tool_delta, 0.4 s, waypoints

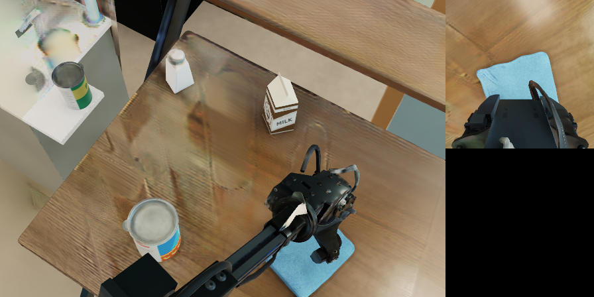R 118 717 239, 3 100 2, 45 0 -89, 49. Camera 765, 0 89 46, 100 0 0

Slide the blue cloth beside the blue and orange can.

R498503506500499501500
